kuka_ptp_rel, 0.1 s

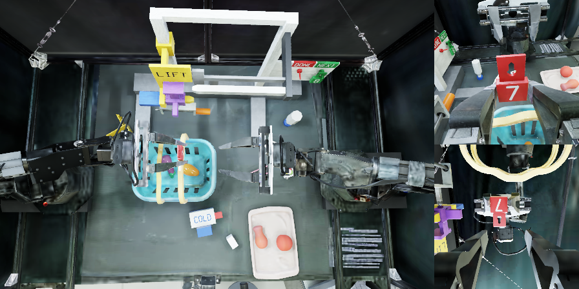R joints -13 -20 48 -24 -26 20, 50 -45 306, 2 100 -7, -100 2 0, 45. L joints 16 -22 50 -136 23 144, 67 67 283, 0 -99 -16, -100 1 -3, 32. Camera 1 -1 899, 14 -3 -99, 0 -100 3

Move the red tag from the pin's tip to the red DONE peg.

R: PTP_REL {A1 0.12, A2 0.52, A3 -0.72, A4 0.14, A5 0.22, A6 -0.03}
R: GRIP(45.8)
L: PTP_REL {A1 -0.24, A2 0.31, A3 -0.24, A4 -0.63, A5 -0.09, A6 0.56}
L: GRIP(0.0)
